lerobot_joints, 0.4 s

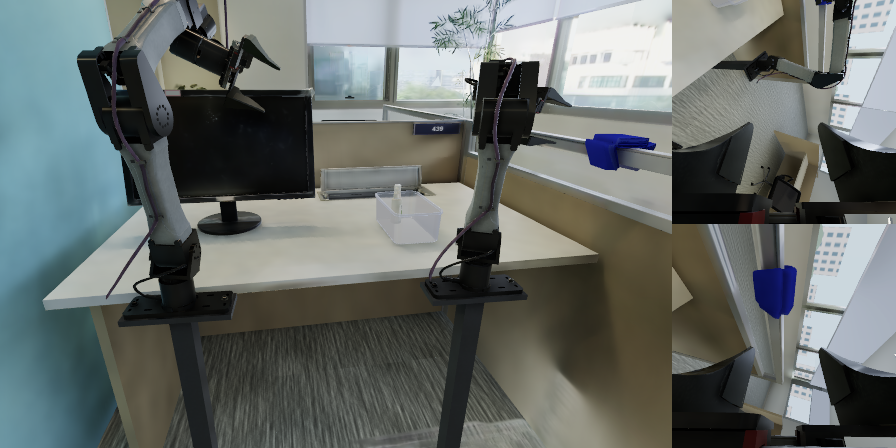R joints -25 73 69 -25 57 -65, 209 -585 342, 7 -96 -26, 2 -26 97, 86. L joints -12 79 113 -94 61 -20, 147 120 427, 5 -90 -43, -20 -43 88, 86. Camera -656 68 428, 93 -11 -35, -11 -99 0
{"right_j1.pos": -25.3, "right_j2.pos": 73.2, "right_j3.pos": 69.3, "right_j4.pos": -24.8, "right_j5.pos": 57.4, "right_j6.pos": -65.3, "right_grip.pos": 99, "left_j1.pos": -12.0, "left_j2.pos": 79.1, "left_j3.pos": 112.7, "left_j4.pos": -94.3, "left_j5.pos": 60.7, "left_j6.pos": -19.7, "left_grip.pos": 99}

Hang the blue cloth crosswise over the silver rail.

{"right_j1.pos": -25.2, "right_j2.pos": 73.7, "right_j3.pos": 68.6, "right_j4.pos": -24.7, "right_j5.pos": 57.7, "right_j6.pos": -65.3, "right_grip.pos": 100, "left_j1.pos": -12.0, "left_j2.pos": 79.2, "left_j3.pos": 113.0, "left_j4.pos": -96.0, "left_j5.pos": 60.6, "left_j6.pos": -19.6, "left_grip.pos": 100}
